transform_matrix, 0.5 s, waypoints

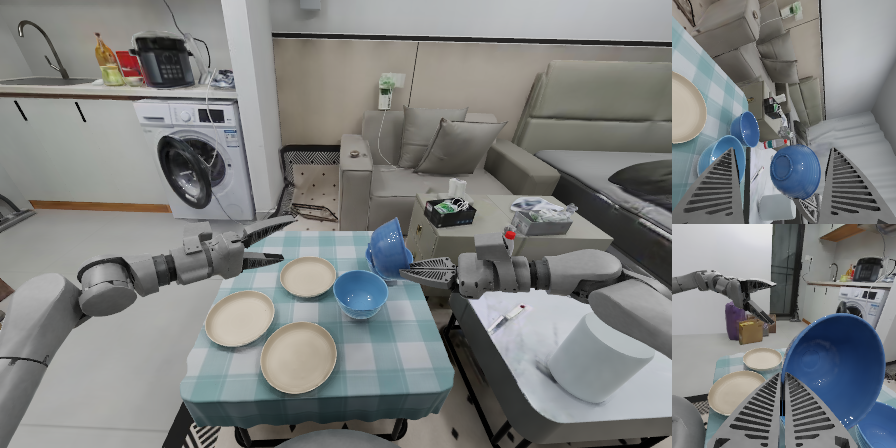R 517 -154 272, 34 89 -30, 94 -33 8, 2. L 574 137 320, 61 -77 -17, -9 -28 95, 119. Base. Camera 44 21 713, 84 -1 -55, 0 -100 2
right matrix: 0.031 0.941 0.338 0.517 0.309 -0.331 0.892 -0.154 0.951 0.077 -0.301 0.272; gripper: 0.002
left matrix: 0.786 -0.088 0.613 0.574 0.570 -0.285 -0.771 0.137 0.242 0.955 -0.174 0.320; gripper: 0.119
base: 0.000 0.000 0.000

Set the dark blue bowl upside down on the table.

right matrix: 0.322 0.822 0.470 0.503 -0.284 -0.390 0.876 -0.085 0.903 -0.415 0.109 0.294; gripper: 0.000
left matrix: 0.840 -0.112 0.531 0.557 0.488 -0.276 -0.828 0.063 0.239 0.955 -0.177 0.302; gripper: 0.120
